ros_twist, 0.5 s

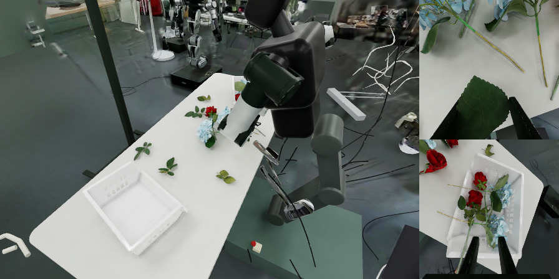R 170 -663 216, 55 10 -83, 56 -78 27, 31. L 156 -66 83, 24 -8 -97, -34 -94 -1, 69. Camera -157 845 880, 38 -65 -66, -87 -50 -1

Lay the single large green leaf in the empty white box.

right_twist: {linear: {x: 0.000, y: 0.000, z: 0.000}, angular: {x: 0.00, y: 0.00, z: 0.00}}
right_gripper: {position: 0.032}
left_twist: {linear: {x: -0.001, y: -0.001, z: 0.148}, angular: {x: -0.01, y: 0.00, z: 0.00}}
left_gripper: {position: 0.028}
